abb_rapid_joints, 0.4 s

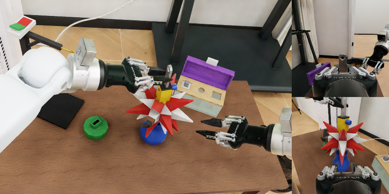R joints 2 13 -78 117 60 1 -5, 417 -130 430, 51 69 -51, 81 -59 2, 35. L joints 21 -40 26 -93 -52 6 46, 494 -17 554, 16 -96 -21, -99 -16 -1, 20. Camera 3 199 1130, 58 -21 -79, -13 -98 16
T_ROB_R: MoveAbsJ [2.3,12.6,-78.0,117.4,60.0,1.4,-4.7], vmax, fine, tool0;
T_ROB_R: g_MoveTo 34.7;
T_ROB_L: MoveAbsJ [21.5,-39.9,25.6,-92.7,-51.7,5.7,45.6], vmax, fine, tool0;
T_ROB_L: g_MoveTo 20.2;

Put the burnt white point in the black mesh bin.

T_ROB_R: g_MoveTo 33.9;
T_ROB_L: MoveAbsJ [31.1,-34.5,23.3,-109.2,-53.4,8.7,20.7], vmax, fine, tool0;
T_ROB_L: g_MoveTo 0.0;
